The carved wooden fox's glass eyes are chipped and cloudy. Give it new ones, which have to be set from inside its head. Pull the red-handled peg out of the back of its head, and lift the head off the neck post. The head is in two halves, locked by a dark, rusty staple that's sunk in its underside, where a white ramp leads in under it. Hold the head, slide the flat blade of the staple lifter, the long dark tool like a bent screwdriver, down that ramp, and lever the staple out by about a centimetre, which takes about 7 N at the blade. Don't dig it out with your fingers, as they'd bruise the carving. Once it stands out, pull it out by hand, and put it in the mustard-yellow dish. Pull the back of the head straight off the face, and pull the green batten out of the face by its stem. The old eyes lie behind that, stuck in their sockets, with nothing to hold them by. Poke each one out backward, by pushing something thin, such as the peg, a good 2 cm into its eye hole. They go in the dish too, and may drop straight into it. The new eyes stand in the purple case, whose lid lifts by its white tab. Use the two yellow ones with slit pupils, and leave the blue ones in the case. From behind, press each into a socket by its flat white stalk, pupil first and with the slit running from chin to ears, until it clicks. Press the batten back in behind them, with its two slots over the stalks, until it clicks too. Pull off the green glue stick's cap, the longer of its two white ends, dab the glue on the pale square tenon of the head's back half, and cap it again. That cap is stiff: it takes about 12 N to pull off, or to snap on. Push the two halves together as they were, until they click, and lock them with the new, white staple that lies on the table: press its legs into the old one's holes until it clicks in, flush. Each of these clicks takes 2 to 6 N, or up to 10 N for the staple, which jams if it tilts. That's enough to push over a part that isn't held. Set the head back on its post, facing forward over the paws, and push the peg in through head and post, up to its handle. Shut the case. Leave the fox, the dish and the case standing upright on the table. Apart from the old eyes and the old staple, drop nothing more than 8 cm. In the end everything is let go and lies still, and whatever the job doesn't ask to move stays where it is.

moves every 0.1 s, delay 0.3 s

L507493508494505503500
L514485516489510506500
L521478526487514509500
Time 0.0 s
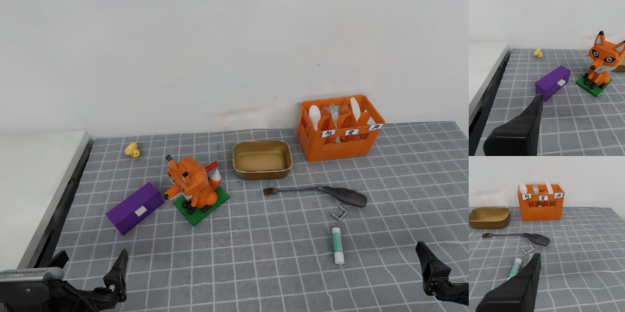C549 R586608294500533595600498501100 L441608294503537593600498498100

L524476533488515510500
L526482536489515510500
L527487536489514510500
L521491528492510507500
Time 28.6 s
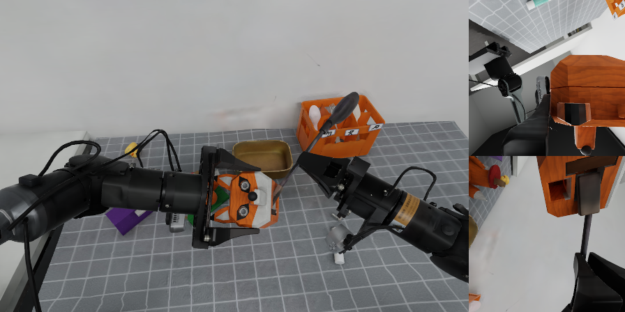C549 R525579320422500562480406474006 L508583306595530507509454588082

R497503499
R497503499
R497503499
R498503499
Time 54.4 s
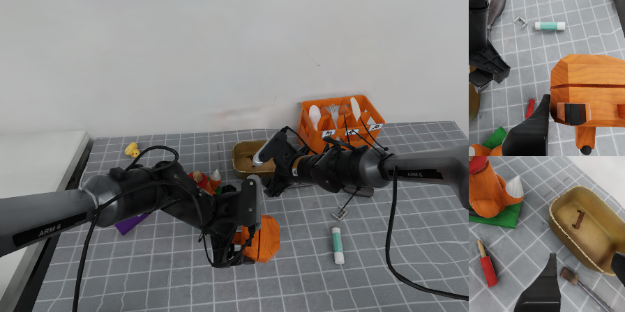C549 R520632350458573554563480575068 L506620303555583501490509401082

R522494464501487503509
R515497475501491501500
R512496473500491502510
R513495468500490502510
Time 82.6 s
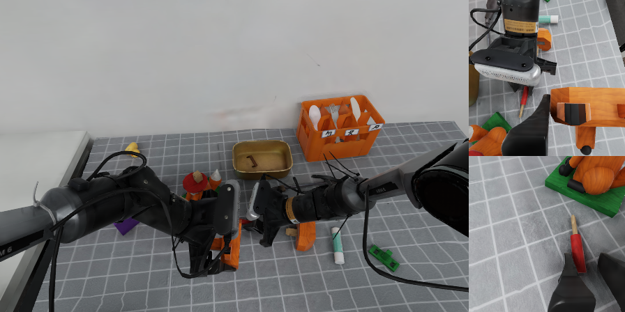C549 R504650327430569519526500597031 L498618299555583502490509401082

R500500499499499500469
R500500499499500500485
R500501499500500500489
R501501499500500500490
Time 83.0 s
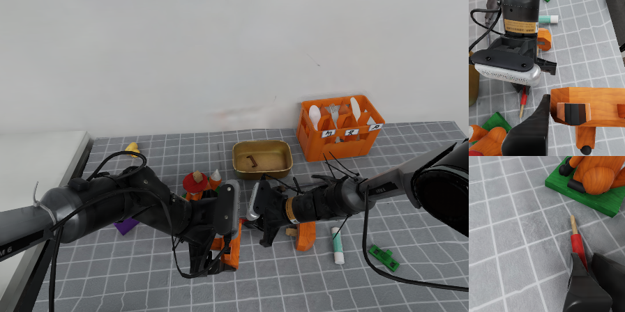C549 R504650326430569518526500597014 L498618299555583502490509401082

R501501499500500500490
hold
hold
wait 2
R501491499
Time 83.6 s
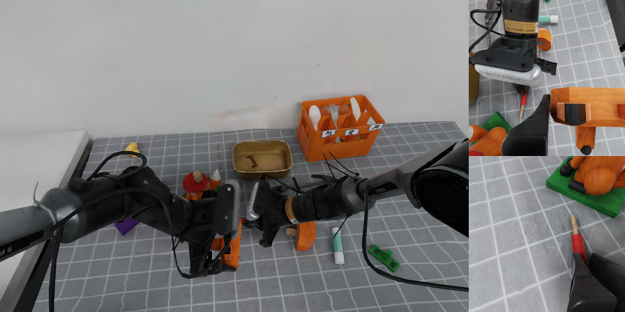C549 R504650326430569518525501597012 L498618299555583502490509401082

R501481499
R506474504500503500490 L502500506495493501490
R511472509500505499490 L503501511491487501490
R521477517500510499490 L505502516488482500490
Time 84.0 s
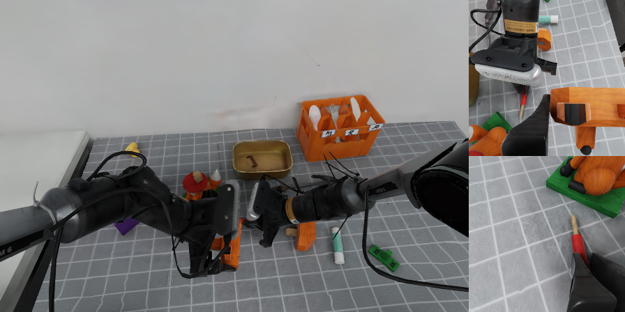C549 R504650326430569518526501597012 L498618299555583502490509401082

R530481524499515498490 L506502519487481500490
R525487520500513498490 L505502515491486500490
R528489521500515499490 L504502515492487500490
R532490523500516499490 L505502516492486499490
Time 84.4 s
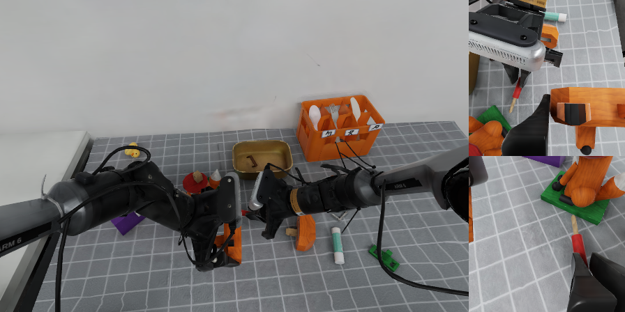C549 R507642329430568521531502595012 L498618302554584502502501400082

R530491522500515499490 L504502515492487499490
R533490524499518499490 L505502517492487499490
R536490525498520500490 L506502519492486499490
R530492521499517500490 L505501515494488499490
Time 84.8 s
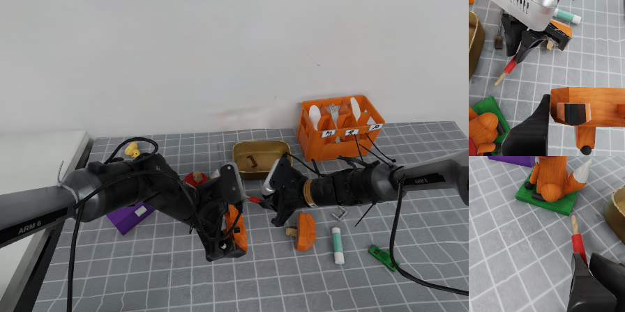C549 R516639336435569532546502589012 L500618306554584502518490402082

R533492521499519500490 L505502516494487498490
R536492521498521501490 L506503519493486498490
R529493517499516500490 L505502517495489498490
R529493516498517500490 L506502519494487498490
